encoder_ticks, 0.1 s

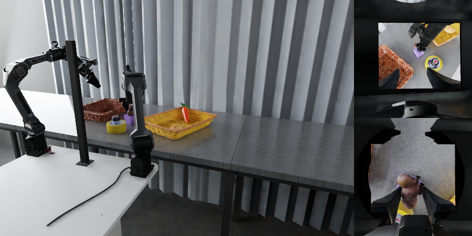R joints 35 114 -98 -4 65 28, 381 -49 78, 26 10 -96, 14 -99 -7, 51. L joints -19 79 -81 -19 64 34, 298 120 250, 47 -44 -77, -77 -64 -10, 71. Camera -857 -723 493, 91 29 -31, 31 -95 1
2448,3347,936,1999,2790,2362,51,1827,2942,1121,1830,2776,2440,71

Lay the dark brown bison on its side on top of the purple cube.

2447,3343,936,2000,2788,2362,15,1827,2942,1121,1830,2776,2440,72
